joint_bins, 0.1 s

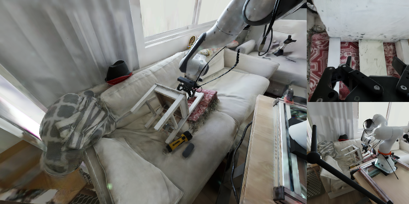R joints -18 68 -4 -88 46 144 35, 581 -179 205, 8 36 -93, 99 -11 4, 88. Camera 322 482 825, 48 -54 -69, -78 -62 -7

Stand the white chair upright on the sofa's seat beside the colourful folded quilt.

128 131 128 131 128 128 130 255
